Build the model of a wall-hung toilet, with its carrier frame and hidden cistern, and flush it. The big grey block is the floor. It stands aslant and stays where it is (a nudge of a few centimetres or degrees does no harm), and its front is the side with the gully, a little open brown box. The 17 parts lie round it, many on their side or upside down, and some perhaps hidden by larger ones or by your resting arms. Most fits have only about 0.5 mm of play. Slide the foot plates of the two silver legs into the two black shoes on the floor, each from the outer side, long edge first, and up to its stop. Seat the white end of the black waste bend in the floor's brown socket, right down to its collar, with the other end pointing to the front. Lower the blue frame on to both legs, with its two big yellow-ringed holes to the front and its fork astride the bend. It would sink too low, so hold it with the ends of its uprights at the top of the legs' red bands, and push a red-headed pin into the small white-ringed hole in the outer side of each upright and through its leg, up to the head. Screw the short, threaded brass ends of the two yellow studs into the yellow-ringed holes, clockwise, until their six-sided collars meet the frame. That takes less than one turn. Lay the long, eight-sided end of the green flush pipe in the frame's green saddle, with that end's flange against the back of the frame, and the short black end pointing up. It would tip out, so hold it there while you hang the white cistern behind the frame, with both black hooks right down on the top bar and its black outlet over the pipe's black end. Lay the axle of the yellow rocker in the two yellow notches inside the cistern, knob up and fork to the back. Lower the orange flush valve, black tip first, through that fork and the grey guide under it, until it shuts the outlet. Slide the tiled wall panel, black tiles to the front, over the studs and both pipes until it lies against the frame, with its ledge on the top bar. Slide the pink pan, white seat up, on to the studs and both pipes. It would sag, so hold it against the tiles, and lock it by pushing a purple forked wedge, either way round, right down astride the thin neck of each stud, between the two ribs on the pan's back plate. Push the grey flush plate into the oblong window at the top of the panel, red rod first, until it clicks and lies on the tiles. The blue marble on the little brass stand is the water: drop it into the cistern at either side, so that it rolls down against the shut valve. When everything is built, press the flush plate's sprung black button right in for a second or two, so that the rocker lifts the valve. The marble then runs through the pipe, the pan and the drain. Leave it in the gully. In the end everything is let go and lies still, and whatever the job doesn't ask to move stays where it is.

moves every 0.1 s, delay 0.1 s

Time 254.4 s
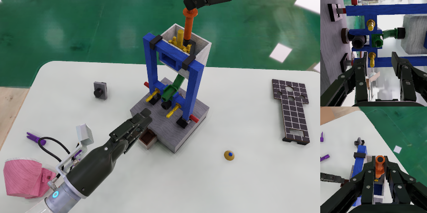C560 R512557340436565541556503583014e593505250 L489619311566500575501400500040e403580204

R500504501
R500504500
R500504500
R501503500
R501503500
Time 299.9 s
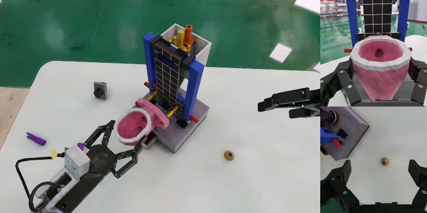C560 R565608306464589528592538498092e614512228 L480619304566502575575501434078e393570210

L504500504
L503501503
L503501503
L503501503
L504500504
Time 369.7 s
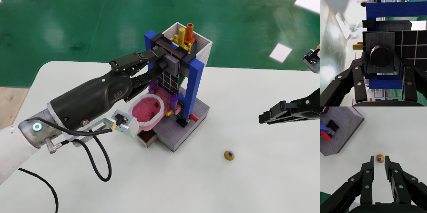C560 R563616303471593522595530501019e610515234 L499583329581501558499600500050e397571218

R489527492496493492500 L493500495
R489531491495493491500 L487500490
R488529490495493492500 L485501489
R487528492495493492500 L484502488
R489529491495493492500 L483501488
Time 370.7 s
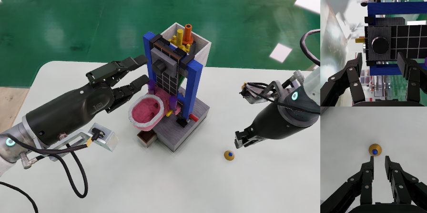C560 R555641296492600505598507517019e591521252 L490583322581501558499600500059e392569211

R494511496498497497500
R496510496498497498500
R497509497498498498500
R497507497
R497507497499498498500
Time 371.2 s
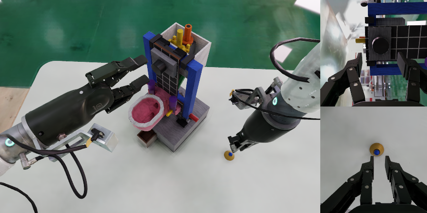C560 R553645295496600502598504520019e585523256 L490583322581501558499600500059e392568211

R498508498499498498500
R498505498
R499502499
Re497505501
Re498505501
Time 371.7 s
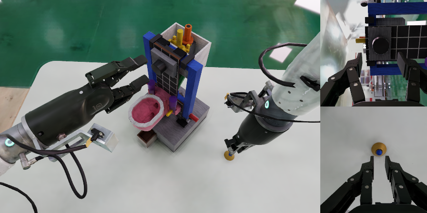C560 R552648294498600501598502522019e583525257 L489582322581501558499600500059e392568211

R501501499
R502501499
hold
hold
hold
hold
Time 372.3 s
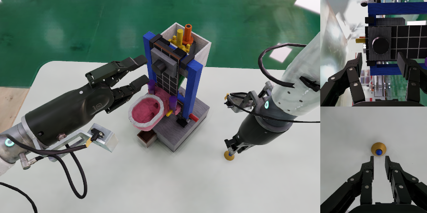C560 R552648294498600501598502522019e583526257 L489582322581501558499600500059e392568211

hold
R500507500
R500513501499500499500
R499511500
R497509500
R498509500
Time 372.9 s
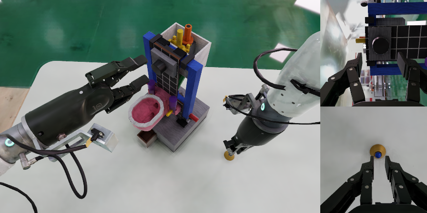C560 R553651294499600500598501522019e581528258 L489582322581501558499600500059e392568211

R500509500
R499507500
R499506500
R499507500
R500508500
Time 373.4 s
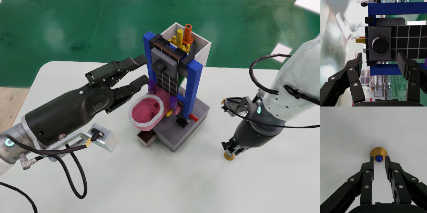C560 R553655294499600500598501522019e580530258 L489582322581501558499600500059e392568211

R500505500
R499502500
hold
hold
R499500500501500500480
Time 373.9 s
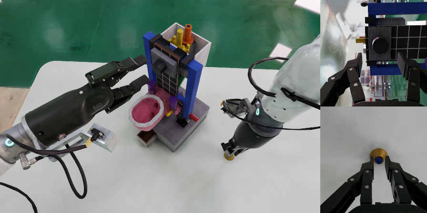C560 R553656294499600500598501522019e580531258 L489582322581501558499600500059e392568211

R499500500501500500480
R501500500500500500490
R501500500500500500490
R500500500500501500490
hold
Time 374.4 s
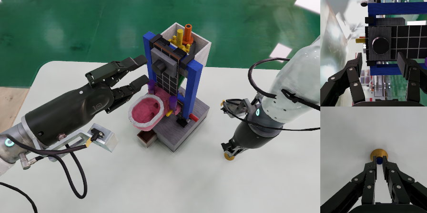C560 R553657294499600500598501522010e580531257 L489582322581501558499600500059e392568211

hold
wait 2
R499488500
R499475500
R500463504501499501490
R500457507502498502490
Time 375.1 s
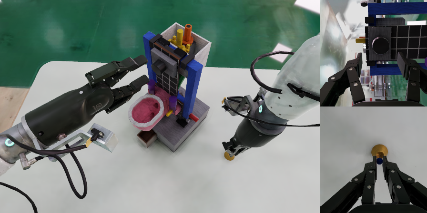C560 R552650294499600500598501522010e582527257 L489582322581501558499600500059e392568211

R498451514505495504490
R496448519507493506490
R496446522508492507490
R496446522508492508490
R493446523509492508490
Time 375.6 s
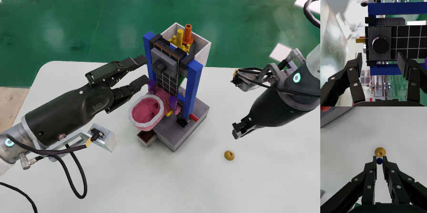C560 R549626301489599508594508534010e590515253 L489582322581501558499600500059e392568211

R492447523510492507490
R489448523510492507490
R487449523510492508490
R485450524511492507490
R483451524511492507490
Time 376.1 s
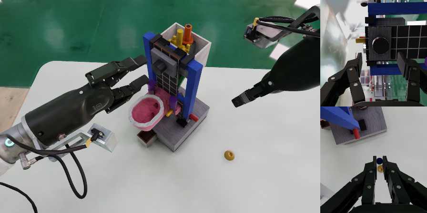C560 R543600312474594522585512551010e596506248 L489582322581501558499600500059e392568211

R480451524512491507490
R479453525512491507490
R475455526513491507490
R472456526513492506490
R472465524512493505490
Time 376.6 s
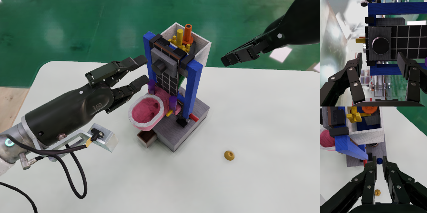C560 R532577325458584536574509567010e598503245 L489582322581501558499600500059e392568211

R472474524510494505490
R480490515505496503490
R489502507
R494506503
R495505504
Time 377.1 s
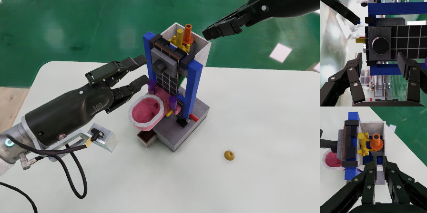C560 R522569333451577541569505572010e596503247 L489582322581501558499600500059e392568211

R496505504
R496506504
R497504503
R498502501
hold
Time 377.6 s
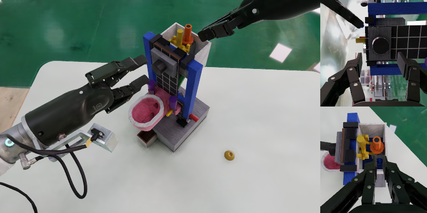C560 R521571334451577541569505572010e595504248 L489582322581501558499600500059e392568211

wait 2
R499504500501500499490
R498506499502500499490
R498507499
R500507500502500499490
R499507500
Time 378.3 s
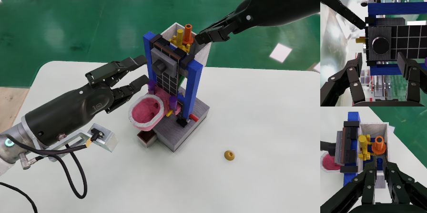C560 R519573334452576543569502573010e596505248 L489582322581501558499600500059e392568211

R498507499502500499490
R499504500
R501501500500500500514
R502500501500500500510
R500500500500500500508
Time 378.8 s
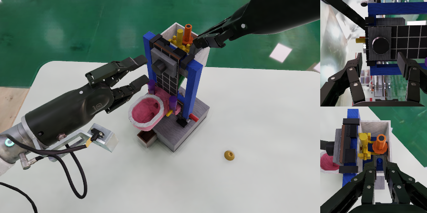C560 R519575334453576544569500573015e597506247 L489582322581501558499600500059e392568211

hold
hold
hold
hold
hold
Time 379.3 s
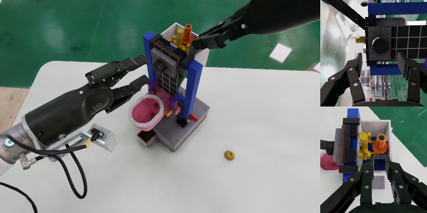C560 R519575334453576544569500573019e597506247 L489582322581501558499600500059e392568211

hold
hold
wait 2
L501501497502498498460
L501501493503496496460
R505491495 L507504489504494493460
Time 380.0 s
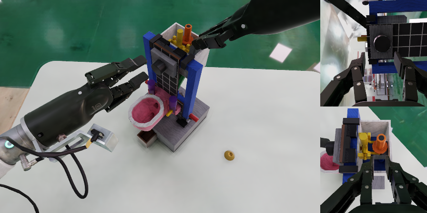C560 R519575334453576544569500573019e597506247 L489582322580498560500600503039e394570209

R510482491 L510504489505492492471
R516475488499501501500 L510505491501495494483
R518474486499502501500 L506504495499498497500
R524488485494507502540
R529502484490511504540
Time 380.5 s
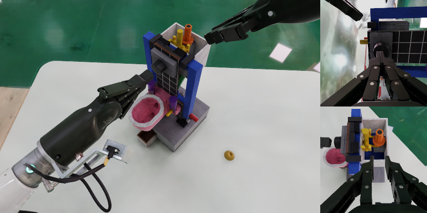C560 R525567328453577544570503571025e601502243 L491583319574489566507599508000e402579200

R531513484488513504528
R531517484488514504510
R529520484489513504500
R528522485490513504500
R520517489493509503500
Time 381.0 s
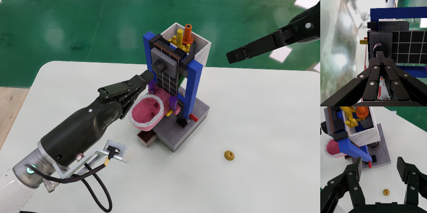C560 R539573321456581539583520551059e605503238 L491583319574489566507599508000e402579200

R518518489493508502500
R521523488491511503500
R520521489492509502500
R519522489493509502500
R520525488492510502500
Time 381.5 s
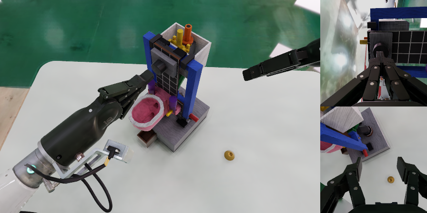C560 R548583316459584535589530534059e609506234 L491583319574489566507599508000e402579200

R520526488492509502500
R519526490493509502500
R519528489493510502500
R519528489493509501500
R512518492496506501500
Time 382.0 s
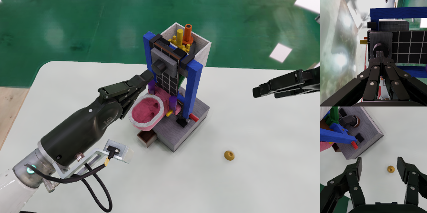C560 R557596311461587531592536515059e612510231 L491583319574489566507599508000e402579200

R509515495497505501500
R510515495497505501500
R510516494496505500500
R509513495497504500500
R506510496498503500500
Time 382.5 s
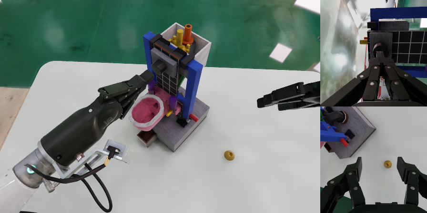C560 R562603308463588529593537505059e613513229 L491583319574489566507599508000e402579200

R506508497498503501500
R505507497
R505508497498502500500
R504508497498502500500
R504507498498502500500
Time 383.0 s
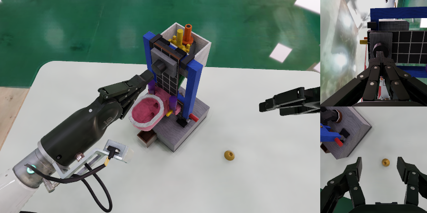C560 R564607307463589528592538500059e614514229 L491583319574489566507599508000e402579200

R502504498
R501502498
hold
hold
L502500502500500499500
L504500504501500499500
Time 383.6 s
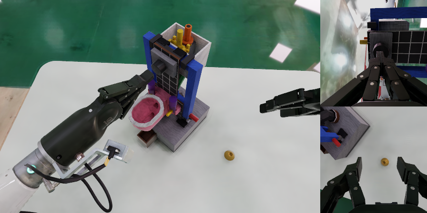C560 R565608307464589528592538498059e614515229 L491583319574489566507599508000e402579200

L505499504
L506498504502500499500
L506500505
L505499504
L505498504
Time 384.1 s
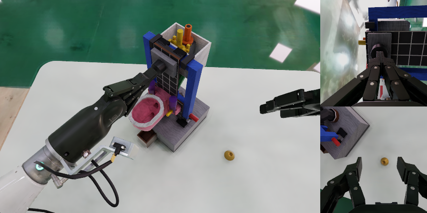C560 R565608306464589528592538498059e614515229 L493583321574487566508599510000e405581202

L505499504
L505499504
L505500504
L505500504
L505500504
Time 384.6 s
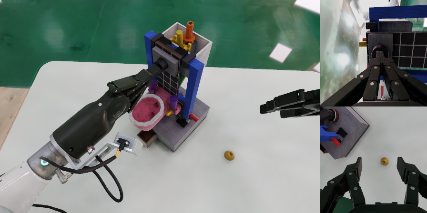C560 R565608306464589528592538498059e614515229 L495583323574487566508599511000e406582203

L504500503
L504500503
L503500502
L503500502
L503500502
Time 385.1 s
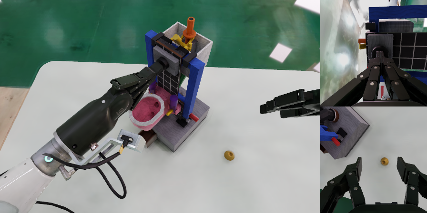C560 R565608306464589528592538498059e614515229 L496583324574487566508599511000e407582205

L504500503
L504500503
L504500503
L500500500
L500500500
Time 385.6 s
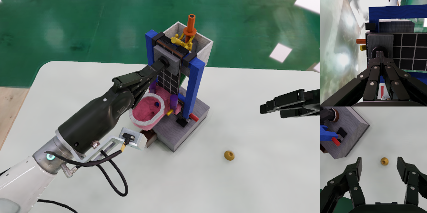C560 R565608306464589528592538498059e614515229 L497583325574487566508599511000e408582206

L500500499
hold
hold
hold
hold
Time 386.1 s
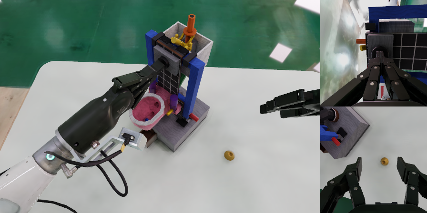C560 R565608306464589528592538498059e614515229 L497583325574487566508599511000e408582205

L500500500
L501500501
hold
hold
hold
